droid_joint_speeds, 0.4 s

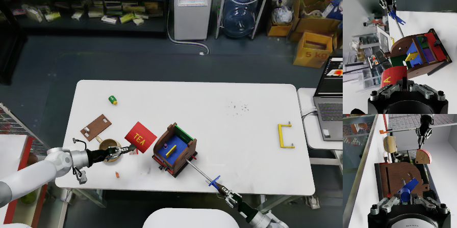R joints -59 24 -34 90 -49 8 55, 351 -175 103, 66 75 -1, 8 -5 100, 20. L joints 133 26 -54 -94 39 -20 -42, 468 182 212, 36 -86 -35, 4 39 -92, 9. Camera 48 -13 1338, 46 3 -89, 3 -100 -2

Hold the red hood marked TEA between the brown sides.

[0.00, 0.00, 0.00, 0.00, 0.00, 0.00, 0.00, 1.00, 0.42, 0.17, -0.10, 0.04, -0.07, 0.08, -0.39, 1.00]
